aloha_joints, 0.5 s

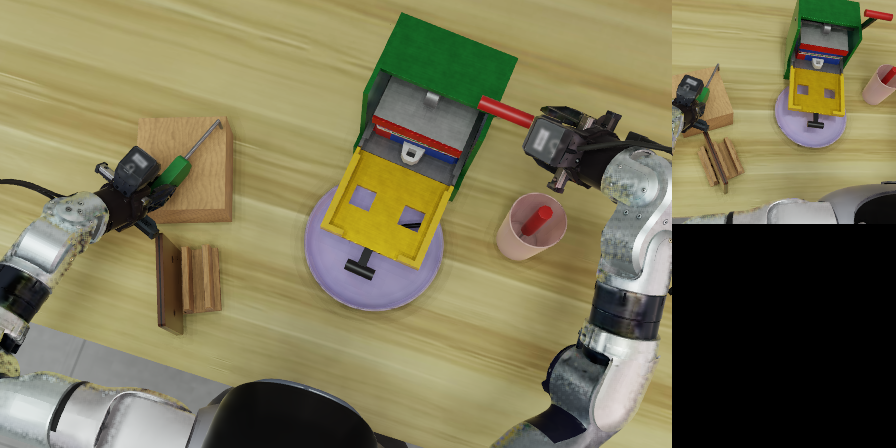R joints -76 -48 27 37 -2 7 79, 421 -136 283, 49 53 -69, -84 8 -54, 33. L joints 5 83 -5 -5 -67 32 -19, 278 287 107, 64 -24 -73, 34 94 0, 17. Camera 73 -18 978, 25 8 -97, 31 -95 0
[0.094, 1.445, -0.085, -0.095, -1.164, 0.554, -0.325, 0.20, -1.334, -0.838, 0.471, 0.641, -0.038, 0.126, 1.371, 0.39]

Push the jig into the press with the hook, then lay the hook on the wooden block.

[0.145, 1.457, -0.055, -0.026, -1.140, 0.488, -0.390, 0.00, -1.334, -0.838, 0.471, 0.641, -0.038, 0.126, 1.371, 0.40]
